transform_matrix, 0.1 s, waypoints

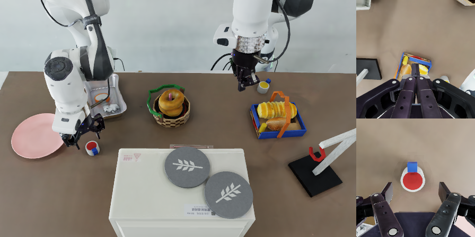R 546 -317 57, 1 -1 -100, 56 -83 1, 72. L 471 190 258, 0 12 -99, -93 -37 -5, 0. Camera 1059 -40 887, -59 4 -80, 2 100 3
right matrix: 0.826 0.564 0.010 0.546 0.564 -0.826 -0.006 -0.317 0.005 0.011 -1.000 0.057; gripper: 0.072
left matrix: 0.375 -0.927 0.004 0.471 -0.920 -0.371 0.124 0.190 -0.114 -0.050 -0.992 0.258; gripper: 0.000

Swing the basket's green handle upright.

right matrix: 0.827 0.562 0.000 0.545 0.562 -0.827 -0.001 -0.315 -0.001 0.000 -1.000 0.059
left matrix: 0.378 -0.926 0.003 0.471 -0.918 -0.374 0.132 0.189 -0.121 -0.053 -0.991 0.259
